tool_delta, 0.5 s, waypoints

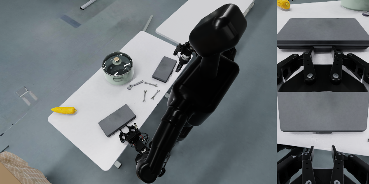R 304 1033 814, -15 99 8, 47 0 88, 43. L -113 1099 350, -54 46 70, 79 0 61, 48. Camera 1113, -1 86 50, 100 1 0

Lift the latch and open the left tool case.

R500500500500500500501 L503499497500475500456
